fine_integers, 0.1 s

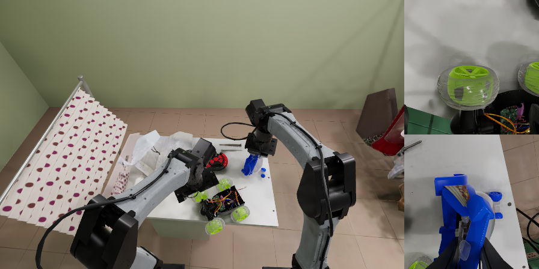R 388 -135 127, 14 -6 -99, -32 -95 2, 18. L 256 91 99, 19 -7 -98, 42 -89 15, 97. Camera -84 54 788, 65 3 -76, 3 -100 -1
38838,-13544,12696,30510,-5043,2280,1780,25601,9076,9853,29380,6752,2641,9748

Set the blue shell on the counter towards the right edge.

38955,-13424,11846,30537,-5062,2309,37,25598,9074,9846,29369,6775,2631,9820
